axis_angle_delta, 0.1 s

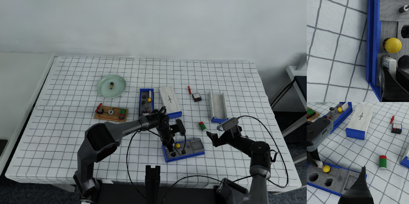R 238 -246 167, 65 43 -62, 55 -84 0, 70. L 202 -50 53, -13 -25 -96, -94 -27 20, 9. Camera -133 21 928, 55 2 -83, 5 -100 1

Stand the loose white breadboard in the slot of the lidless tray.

right position: 0.0 0.0 0.0; rotation: -0.69 -0.21 0.69 0.1; gripper: 7.0
left position: -0.1 0.0 0.0; rotation: -0.09 -0.99 0.11 3.8; gripper: 0.2
